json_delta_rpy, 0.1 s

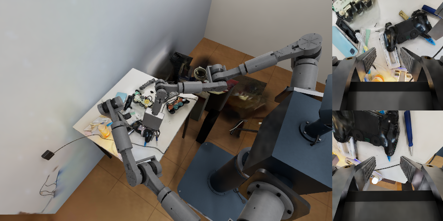R 496 152 68, 9 35 -93, -96 -23 -18, 53. L 629 159 94, 6 -28 -96, -90 39 -17, 53. Camera 204 408 989, 28 -43 -86, -84 -55 0

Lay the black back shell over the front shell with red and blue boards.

{"right": {"position": {"x": -2.3, "y": -0.1, "z": -2.6}, "rotation": {"roll": 0.1, "pitch": 0.2, "yaw": 0.0}, "grip": 0.67}, "left": {"position": {"x": -0.6, "y": 1.4, "z": -2.3}, "grip": 0.67}}
